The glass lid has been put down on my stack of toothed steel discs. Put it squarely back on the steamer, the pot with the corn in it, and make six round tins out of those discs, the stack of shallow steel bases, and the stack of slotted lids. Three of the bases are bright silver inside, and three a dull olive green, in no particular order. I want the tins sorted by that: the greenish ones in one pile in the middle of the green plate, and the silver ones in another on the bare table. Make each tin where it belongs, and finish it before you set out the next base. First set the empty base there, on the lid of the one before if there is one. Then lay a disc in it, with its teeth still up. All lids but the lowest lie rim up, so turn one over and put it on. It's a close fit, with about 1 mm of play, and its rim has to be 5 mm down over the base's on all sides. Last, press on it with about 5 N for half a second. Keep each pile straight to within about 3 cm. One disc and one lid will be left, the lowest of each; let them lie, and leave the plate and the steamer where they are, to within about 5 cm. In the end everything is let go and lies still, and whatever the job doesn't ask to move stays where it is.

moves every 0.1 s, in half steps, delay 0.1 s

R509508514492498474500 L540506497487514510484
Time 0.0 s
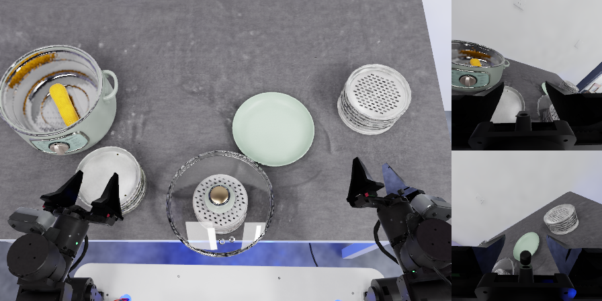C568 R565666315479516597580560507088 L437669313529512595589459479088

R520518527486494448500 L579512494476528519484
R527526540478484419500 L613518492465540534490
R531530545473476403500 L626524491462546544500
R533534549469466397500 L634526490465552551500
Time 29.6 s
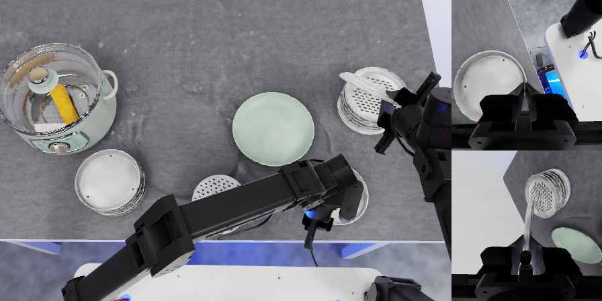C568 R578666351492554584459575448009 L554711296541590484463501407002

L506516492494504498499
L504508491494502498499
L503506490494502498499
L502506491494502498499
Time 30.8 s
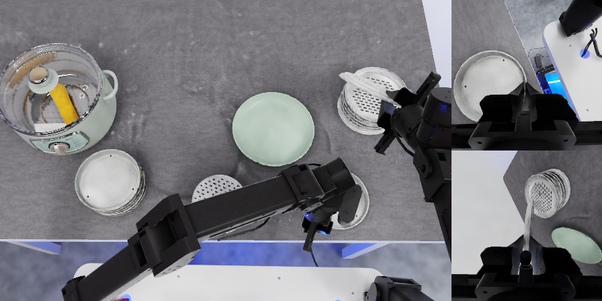C568 R578666351492554584459575448009 L555714295542589481461499408002

L500508500
L500510500
L500510500
L500512500
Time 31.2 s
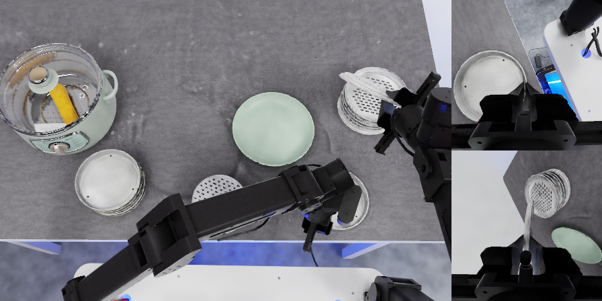C568 R578666351492554584459575448009 L555715295542589481461499408002

L497514500
L496518502
L500500500500500500499
hold
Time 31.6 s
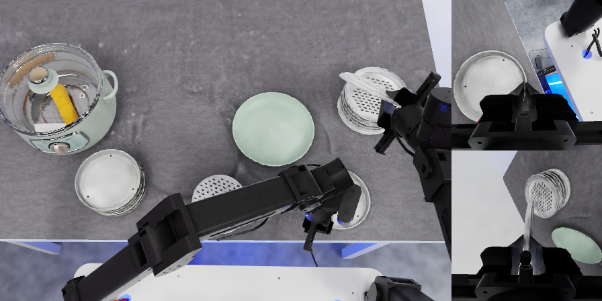C568 R578666351492554584459575448009 L556715295544588481461500408002

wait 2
L497502500500500500514
L498502499500500500510
L500502500500500500507
L498502503
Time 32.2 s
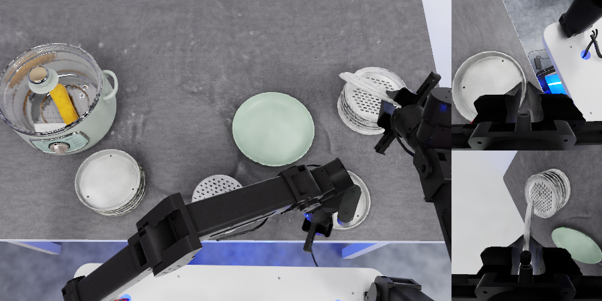C568 R578666351492554584459575448009 L556715294544587480461499408012

L499502504
L498502503
L498490503
L499480502
L500456500
L503434500
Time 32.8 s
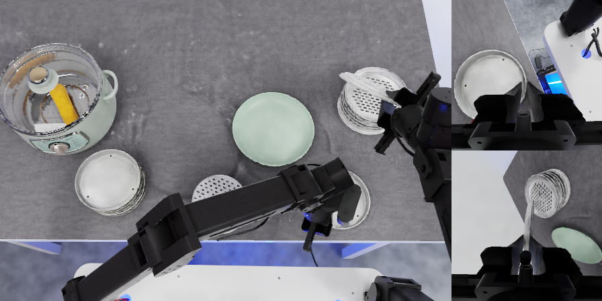C568 R578666351492554584459575448009 L555714295543588481461499408012

L469428515515508496500
L431434529529516494500
L406434543544524495500
L400428558552526494500
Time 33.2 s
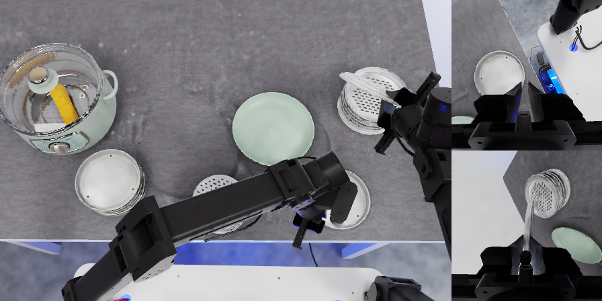C568 R578666351492554584459575448009 L547703297542590488455510411012

L397424558554528498500
L397424555554530500500
L396428553552530506500
L395428551550530510500
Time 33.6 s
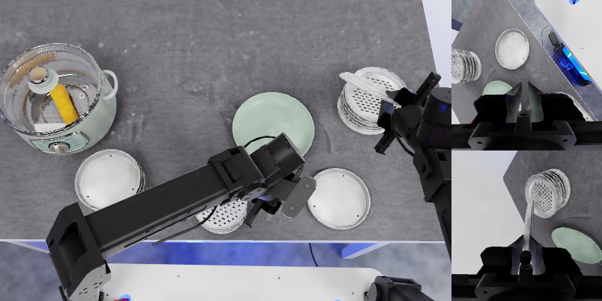C568 R578666351492554584459575448009 L526690309542590512442537427012

L411438543542524511500
L426450532533520512500
L460474517518512509500
L485488504508508503500
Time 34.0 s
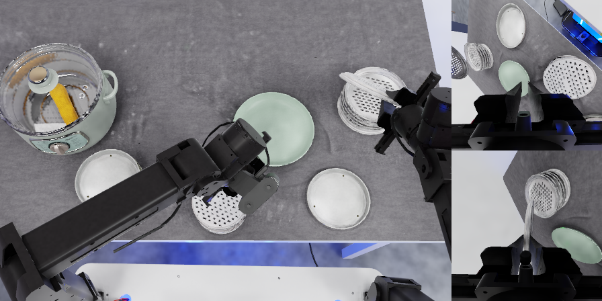C568 R578666351492554584459575448009 L510679317538588529431548446012

L501496496
L501494496
L502492497
L502492497
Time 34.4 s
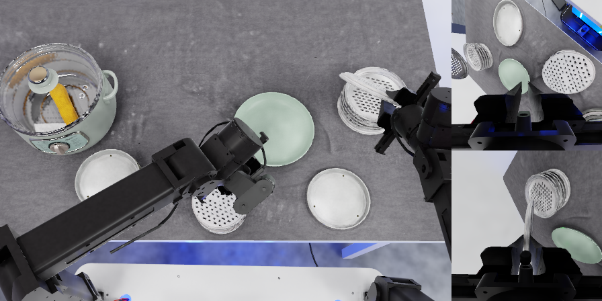C568 R578666351492554584459575448009 L509679317537588530429548449012

L502496497
L502496497
L504498498
hold
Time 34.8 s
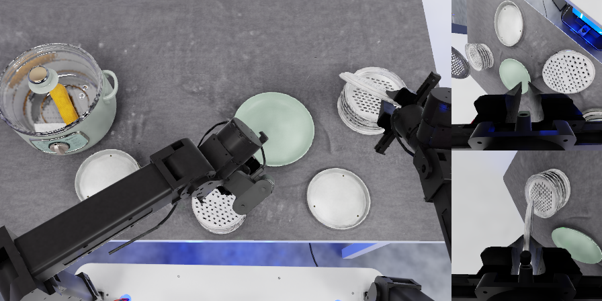C568 R578666351492554584459575448009 L509678317538588530429548449012

hold
hold
hold
L514524511498500499540
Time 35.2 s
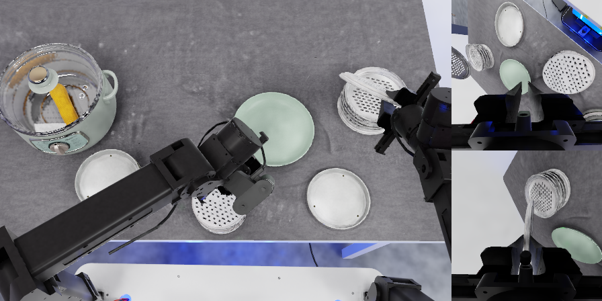C568 R578666351492554584459575448009 L509678317538587530429548449012

L529548521500500500540
L532566524500500500540
L528564523500500500540
L515552514501500498532
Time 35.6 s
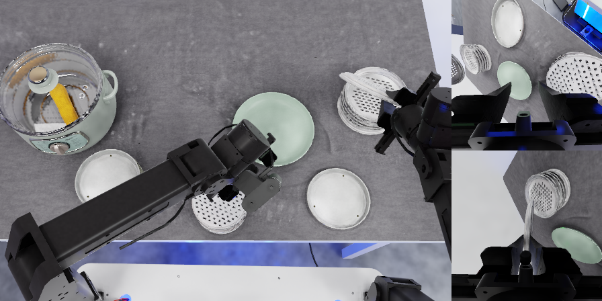C568 R578666351492554584459575448009 L514687320538588529429548449064

L505546506501500498516
L500526503
L500510503
hold
